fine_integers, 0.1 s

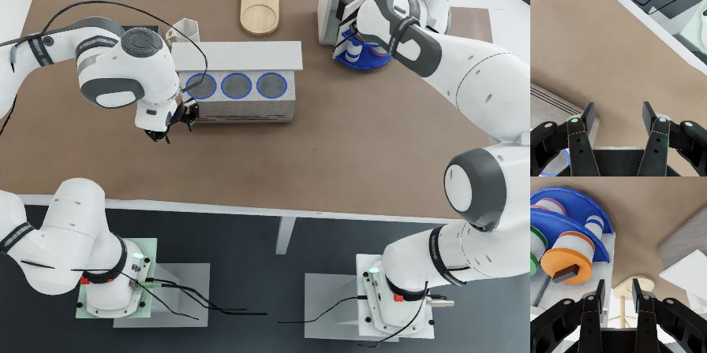R 605 -242 242, 39 27 -88, -62 78 -3, 36. L 286 214 172, 0 0 -100, -59 81 0, 60. Camera -187 -27 1094, 37 1 -93, 6 -100 1
60459,-24230,24161,-8863,25121,1758,3576,28615,21403,17236,9786,-29831,-18,6010

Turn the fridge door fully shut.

65642,-22351,26172,-9663,26345,1432,3602,28607,21399,17219,9804,-29837,-44,6010
